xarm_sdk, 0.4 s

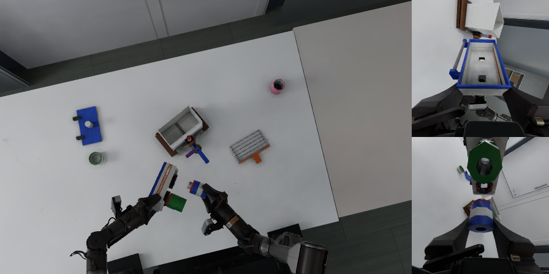R 248 -58 165, 84 48 -24, 42 -29 86, 45. L 250 105 230, 37 -81 -46, 38 -32 87, 76. Camera 237 -64 1499, 15 -3 -99, -22 -98 0
right.set_servo_cartesian([248.4, -57.9, 165.4, 105.9, -26.2, 112.8])
right.set_gripper_position(387)
left.set_servo_cartesian([249.7, 104.7, 230.3, 117.8, 11.0, 30.3])
left.set_gripper_position(647)

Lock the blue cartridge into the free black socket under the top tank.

right.set_servo_cartesian([256.2, -38.5, 179.0, 102.5, -26.5, 115.1])
right.set_gripper_position(0)
left.set_servo_cartesian([249.7, 104.8, 230.5, 117.8, 11.0, 30.4])
left.set_gripper_position(296)
